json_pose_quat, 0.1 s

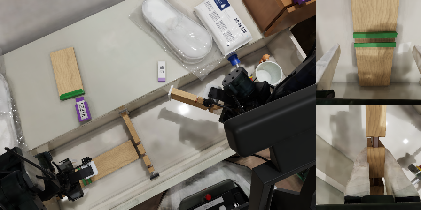R 299 -103 14, 24 22 -95, 71 -71 1, 18. L 284 395 -120, 0 -17 -99, -100 -4 1, 98. Camera 251 119 762, 17 -7 -98, -40 -92 0
{"right": {"position": [0.299, -0.103, 0.014], "rotation": [0.059, -0.910, -0.379, -0.154], "gripper": 0.018}, "left": {"position": [0.284, 0.395, -0.120], "rotation": [0.061, 0.719, -0.690, 0.059], "gripper": 0.098}}

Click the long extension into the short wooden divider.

{"right": {"position": [0.302, -0.103, -0.003], "rotation": [0.061, -0.911, -0.374, -0.162], "gripper": 0.000}, "left": {"rotation": [0.062, 0.719, -0.690, 0.060], "gripper": 0.099}}
